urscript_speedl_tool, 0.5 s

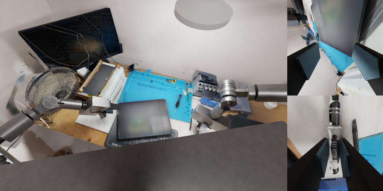R 312 730 229, 0 100 0, -84 0 54, 18. L -158 657 296, 73 66 20, -67 74 3, 58. Base. Head -9 60. Camera 769, 0 87 50, 100 0 0

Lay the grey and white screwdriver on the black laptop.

speedl(in_tool([-0.001, 0.000, -0.050, 0.00, 0.00, 0.00]), a=5) # right
rq_move(215) # right
speedl(in_tool([0.000, 0.000, 0.000, 0.00, 0.00, 0.00]), a=5) # left
rq_move(77) # left
set_base([0.000, 0.000, 0.000])
set_head([0.00, 0.00])
